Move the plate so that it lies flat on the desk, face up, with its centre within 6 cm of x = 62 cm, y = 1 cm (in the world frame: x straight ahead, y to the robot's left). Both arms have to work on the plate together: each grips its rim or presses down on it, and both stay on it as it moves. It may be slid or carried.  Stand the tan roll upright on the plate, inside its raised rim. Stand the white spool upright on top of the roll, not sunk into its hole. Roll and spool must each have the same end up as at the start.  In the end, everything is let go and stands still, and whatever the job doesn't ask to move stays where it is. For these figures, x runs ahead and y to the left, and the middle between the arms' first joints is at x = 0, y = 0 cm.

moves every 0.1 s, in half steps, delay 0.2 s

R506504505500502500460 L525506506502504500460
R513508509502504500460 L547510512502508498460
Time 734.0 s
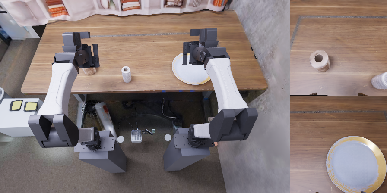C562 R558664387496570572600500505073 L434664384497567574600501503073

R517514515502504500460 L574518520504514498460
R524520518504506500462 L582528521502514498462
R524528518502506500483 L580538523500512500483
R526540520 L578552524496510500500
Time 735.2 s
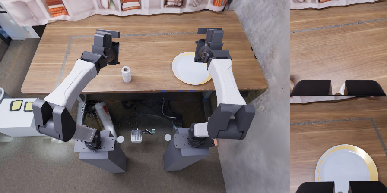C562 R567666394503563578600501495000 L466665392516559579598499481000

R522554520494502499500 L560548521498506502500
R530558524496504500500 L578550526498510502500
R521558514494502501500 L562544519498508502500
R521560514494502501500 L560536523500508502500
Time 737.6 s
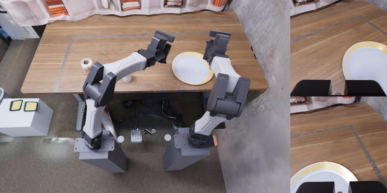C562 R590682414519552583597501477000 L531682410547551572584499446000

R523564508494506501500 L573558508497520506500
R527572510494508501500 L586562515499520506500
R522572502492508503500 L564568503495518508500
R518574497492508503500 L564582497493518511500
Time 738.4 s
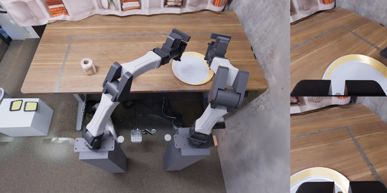C562 R595689419522549584597500474000 L554684417559544568576498435000

R507564485490506503500 L521592484489512515500
R507558485490506503500 L515594485489510515500
R507560485490506503500 L515594487489510515500
R505564484488504503500 L515592489491508515500
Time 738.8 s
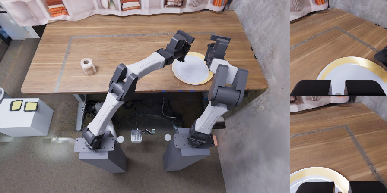C562 R596692420523549584596500474000 L560687418562543566573498432000

R504566482488504503500 L515588487491508513500
R504566482488504503500 L515582487491508513500
R504564482488504503500 L515578487493508511500
R504562482488504503500 L515578489493508511500
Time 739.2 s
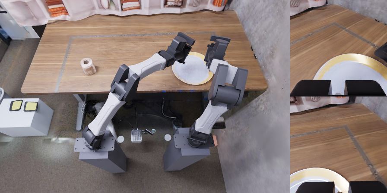C562 R596693420523548585596500473000 L561692419562544564572498431000

R504560482486504503500 L511576487493508511500
R504558482486504503500 L511572487493508511500
R504558482486504503500 L509566487493506511500
R504556482486504503500 L509562487495506510500
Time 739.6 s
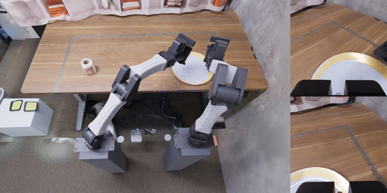C562 R597694420523548585596500473000 L562694419563545563572498430000

R504556482488504503500 L507560487495506508500
R504554482488504503500 L507562487495506510500
R504554482488504503500 L505562488495506510500
R504556480486504503500 L505562490495506510500
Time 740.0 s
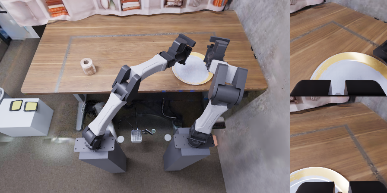C562 R597694420523548585596500473000 L563694419563545563571498430000

R504556480486504503500 L505562490493506511500
R504556480486504503500 L505562488493506509500
R504558480486504503500 L505562488493506511500
R504558480486504503500 L505564488493506511500
R502552480486504503500 L505564488493506511500
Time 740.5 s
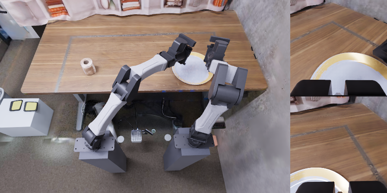C562 R597694420523547585596500473000 L563694419563545563571499430000

R503538484490504503500 L505564488493506511500
R503534486492504503500 L505564488493506511500
R503534486492504503500 L505564488493506511500
R503534486492504503500 L503560488493504509500
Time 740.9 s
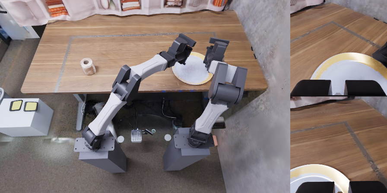C562 R597697420524549584596500473000 L563694419563545563571499430000

R503534486492504503500 L501544490495504506500
R503534486492504503500 L499520492
R501534486492502503500 L498506496
R501530488492502503500 L496504498
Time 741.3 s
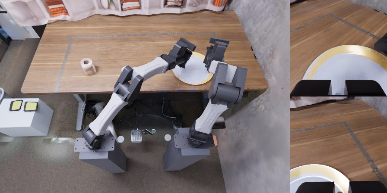C562 R597697420524549584596500473000 L564702417563548561570499428000

R501520492494502502500 L496504498
R502510496 L496504498
R502508496 L496504498
R500508496 L496504498
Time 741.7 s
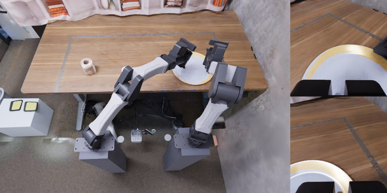C562 R597700418524551582596500472000 L564702417563549560569499428000

R500508496 L496504498
R502522496 L498516496
R502534496 L498526496
R502544496 L499538494
R502548496 L499548494
R504542500 L501552494
R504534504 L502554496
R502530504 L500556496
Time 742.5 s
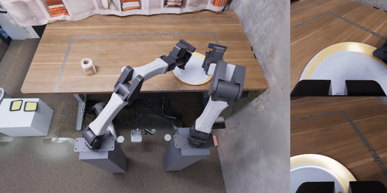C562 R597707417524554581596500471000 L564705417563549560569499428000

R500530502 L498558494
R498532498 L493556493
R498532496 L493554491
R498522498 L495540492
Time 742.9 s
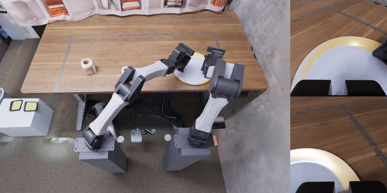C562 R598713417524554581596500471000 L563711416563549560569499428000

R495530490 L493536493
R493538485 L489542489
R490542481494500502500 L487548485
R490544481490498503500 L485548483495500506500
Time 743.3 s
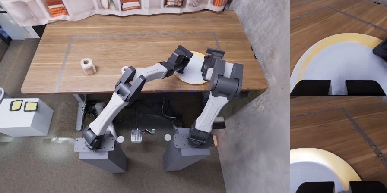C562 R598713417526549583596500471000 L564713416564546561569499428000

R488550477488498505500 L480554480491500509500
R486554475486498505500 L478560476489500511500
R486560471484498505500 L476564474489498513500
R483564467482498505500 L472568472487498513500
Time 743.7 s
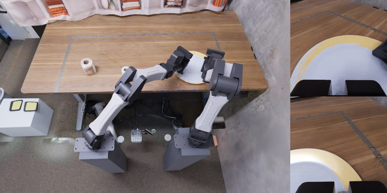C562 R599713418527546585595500470000 L564713417566542562569500427000

R483564467481498508500 L471568470485498515500
R483564467479498508500 L471568470483498517500
R481564467477498508500 L471568470481498518500
R481564465477498508500 L471568470481498518500
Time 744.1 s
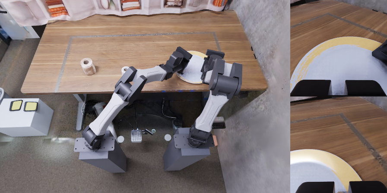C562 R599713418527543586595500470000 L565713417567539563569500427000

R483564465477498508500 L471568470481498518500
R483564465477498508500 L471570470481498518500
R483566465477498508500 L471568470481498518500
R481564465477498508500 L471568470481498518500
R481564465477498508500 L471568470481498518500
R481564465477498508500 L471568470481498518500
R483564465477498508500 L471568470481498518500
R483564465477498508500 L471568470481498518500
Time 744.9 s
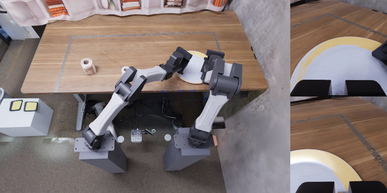C562 R599713418527543586595500470000 L565713417567539563569500427000

R483564465477498508500 L471568470481498518500
R481566465477498508500 L471568470481498518500
R481566465477498508500 L471568470482498520500
R483564465477498508500 L471568470482498520500
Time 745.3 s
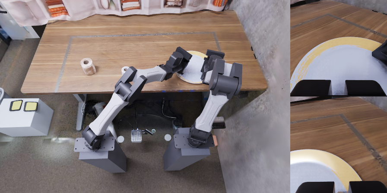C562 R599713418528542586595500470000 L565713417567538563569500427000

R483564465475498508500 L471568470482498520500
R483564465475498508500 L471568470482498520500
R481564465475498508500 L471568470482498520500
R483564465475498508500 L471568470482498520500
R483564465475498508500 L471568470482498520500
R483564465475498508500 L471568470482500520500
R481564467475496508500 L471568470482500520500
R481566465475498508500 L471568470482498520500
R483564467477498508500 L471568470482498520500
R472564472475494508500 L460568475480496520500
R462564475475492508500 L446568480480496520500
R446564482475490508500 L429568488478492522500
R431564490475486508500 L413568495476490522500
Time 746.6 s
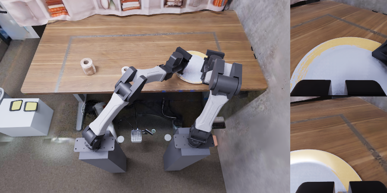C562 R599713418528542586595500470000 L565713417567538564569500427000

R417564495475482508500 L404568500476488524500
R410564500475480508500 L392568509476486524500
R406564500475478510500 L387568516476484524500
R407564498473478510500 L383568518476482524500
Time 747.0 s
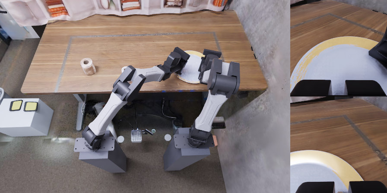C562 R594713420527541587596498471000 L561713417567539563569499428000

R407566496473478510500 L381568518476482524500
R407564494471478508500 L379568516476482524500
R409566494471478508500 L377568516476480524500
R409566492471476508500 L377568516476480524500
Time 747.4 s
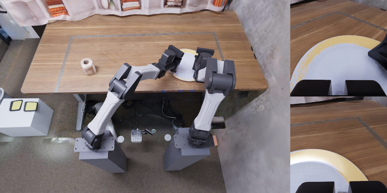C562 R586713424522541589597498477000 L554713420565540565571498430000

R411564491471476508500 L377568514476480524500
R411566489470476506500 L377568512474478526500
R407566490470476506500 L374568511474478526500
R407566488470474506500 L372568511474476526500
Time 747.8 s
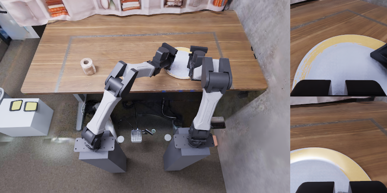C562 R576713429516541590599498484000 L544713425562542567574497433000

R407566488470474505500 L372568509474476524500
R408566486470474505500 L372568507474476524500
R408566486470474505500 L372568505474474524500
R408566484470474505500 L372568505474474524500
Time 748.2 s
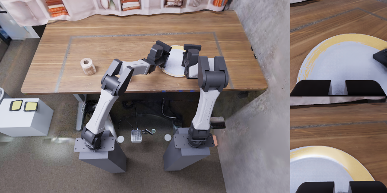C562 R568713432510540591599498490000 L536713429558543569577497437000

R408566484470474503500 L370568503474474524500
R408566484470474503500 L370568501472474524500
R408566484470474503500 L368568501472474524500
R408568482470474503500 L367568499472474524500
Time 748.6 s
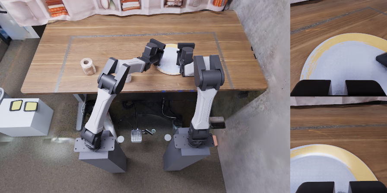C562 R559713435504540591600498497000 L527713433554545571581497441000

R408568480470474501500 L369568495472474522500
R408568480470474501500 L369568493472474522500
R408568478470474501500 L371568491472472522500
R410568477470474501500 L371568491470472523500
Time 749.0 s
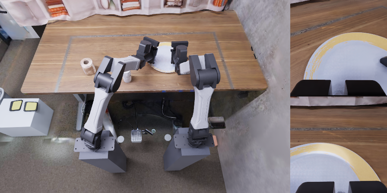C562 R550713439498540591600498503000 L517713437549547574584497446000

R500500500500500500500 L500500500500500500500
R500500500500500500500 L500500500500500500500
R504502496
R498504496 L496502500
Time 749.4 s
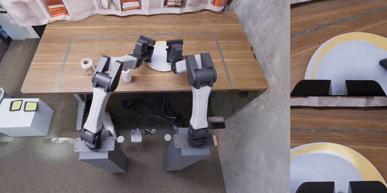C562 R542713442493540591600498508000 L512713439546547575586497449000

R498504496 L496502500
R497520488492498501500 L492518495497498506500
R498538478486498503500 L487536487493498513500
R499554470480498502500 L482552479489498515500
R501570462476498502500 L480568472483498515500
R489568465476496500500 L468568475481496514500
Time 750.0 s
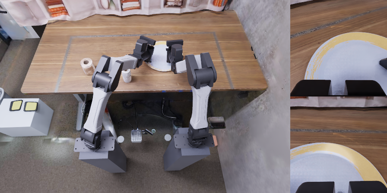C562 R542713441493540592600499508000 L512713439546547575586498449000

R477568470476494498500 L454566480481492514500
R462568473474490498500 L436568483479490514500
R450568478474488498500 L423568486479488514500
R434568483474486498500 L407568490477486516500
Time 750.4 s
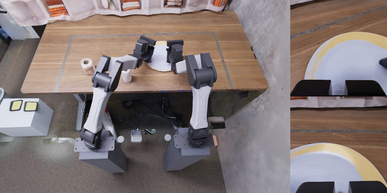C562 R542714441493539592600500508000 L512713439546547575586498449000

R424568480472484496500 L393568493475482516500
R420568477472482496500 L385568492473480516500
R419570473470480497500 L383568488471478516500
R421570470470478497500 L380568484471476518500
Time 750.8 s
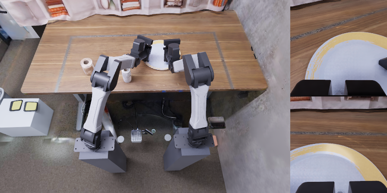C562 R538714444492538592600500509000 L508713441545547576587498450000

R421570470468478497500 L380568480469474519500
R419572467467476495500 L378568478467472519500
R419572467467474495500 L374568476467472519500
R417572465467474495500 L371568475465470517500
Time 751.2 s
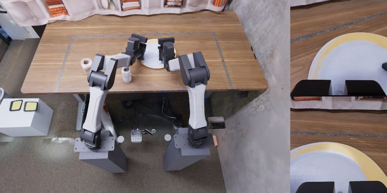C562 R528714447487539591599499514000 L498713445541547578589498455000

R417572463469474495500 L371568473465470517500
R418574461469472495500 L371568471465468517500
R418574461469472493500 L373568471465468517500
R434574459469476493500 L393568467467472515500
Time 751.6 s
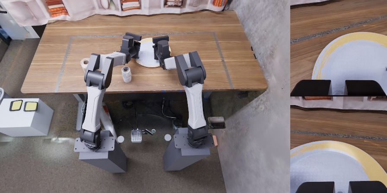C562 R520714448482540590598499520000 L489713447535549580592498461000

R438574457469478493500 L397568465465472515500
R442574455469478491500 L400570462465474515500
R442574457469478491500 L398570462465474515500
R446574454469478491500 L404570462465474515500
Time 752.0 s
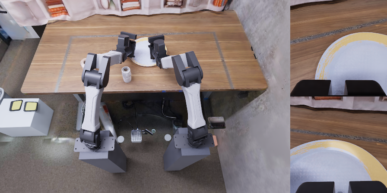C562 R513714449477540589597500525000 L482713448530551581594498466000

R450574454469480493500 L408570462465474513500
R454574454469480493500 L410572461465476513500
R454574454471480490500 L410572461465476513500
R452576454471480490500 L408570462465476513500
